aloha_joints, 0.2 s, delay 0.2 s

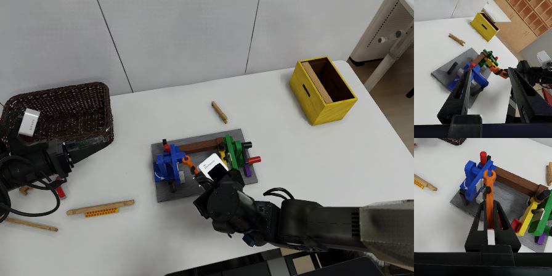R joints 65 103 -55 -10 -30 21, 254 10 141, 78 39 -48, 47 -88 5, 9. L joints 6 99 -62 4 -72 -1, 336 200 227, 32 -93 -18, -70 -36 61, 49. Camera 43 44 671, 49 -11 -86, -22 -98 0
[0.097, 1.736, -1.076, 0.067, -1.260, -0.021, 0.54, 1.131, 1.790, -0.968, -0.172, -0.528, 0.363, 0.09]

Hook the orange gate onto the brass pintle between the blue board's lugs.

[0.097, 1.736, -1.076, 0.067, -1.260, -0.021, 0.54, 1.102, 1.890, -0.841, -0.371, -0.508, 0.350, 0.00]
